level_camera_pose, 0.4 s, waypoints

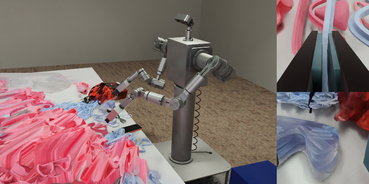R -183 740 2023, -72 67 18, 24 0 97, 64. L -200 780 1600, -62 74 25, 36 -1 93, 3. Camera 883, 0 34 94, 100 0 0
R454685756428567518524500597064 L450695650438574525536499593003

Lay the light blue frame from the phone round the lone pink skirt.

R454685756428567518524500597065 L442698648437574522533500594000
